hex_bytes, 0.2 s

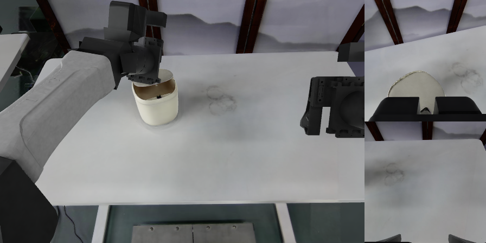R 272 394 274, 0 68 73, 100 1 -1, 74. L -88 427 453, 20 64 74, 96 1 -27, 0. Camera 621, -2 81 59, 100 3 0

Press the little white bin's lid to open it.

80080080080080080000079487662B8077F07F1FFF
